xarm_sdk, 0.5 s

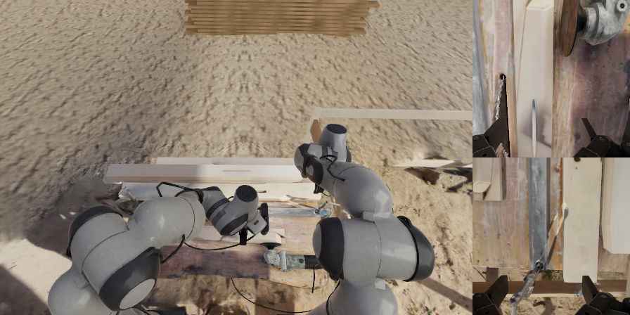R 558 -374 213, -1 0 -100, 100 2 -1, 88. L 367 -57 112, 2 0 -100, -100 0 -2, 88. Camera -53 -33 1150, 63 1 -78, 3 -100 1
right.set_servo_cartesian([557.9, -374.3, 212.8, -179.6, 0.2, 91.2])
right.set_gripper_position(850)
left.set_servo_cartesian([367.5, -57.2, 112.1, -178.9, -0.1, -90.3])
left.set_gripper_position(850)

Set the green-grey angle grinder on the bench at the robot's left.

right.set_servo_cartesian([558.0, -374.3, 212.7, -179.5, 0.2, 91.1])
left.set_servo_cartesian([334.7, -118.8, 113.7, -177.1, 0.0, -89.9])
